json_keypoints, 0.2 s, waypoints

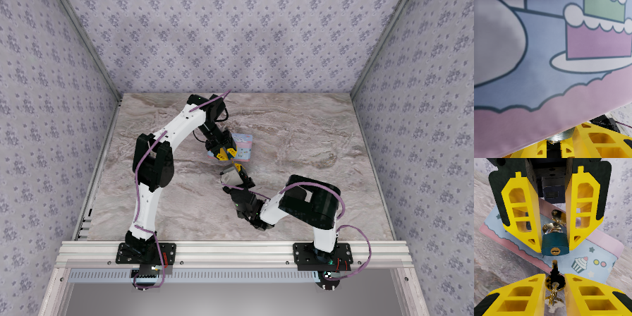R 281 2 114, 97 21 -10, 23 -89 40, 13. L 326 18 124, -32 -51 -80, 24 -86 46, 25. Camera -164 -8 945, 50 0 -86, 0 -100 0
{"right": {"points": [164.1, -23.5, 126.1, 276.9, 16.4, 107.0, 284.7, -13.3, 120.3]}, "left": {"points": [364.2, 79.5, 220.4, 331.6, -1.0, 134.6, 321.0, 37.2, 114.3]}}

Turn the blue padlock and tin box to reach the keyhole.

{"right": {"points": [163.7, -25.2, 128.2, 278.3, 8.8, 113.8, 282.8, -9.2, 121.3]}, "left": {"points": [364.1, 78.9, 220.8, 330.7, 3.0, 132.3, 322.9, 32.4, 116.7]}}
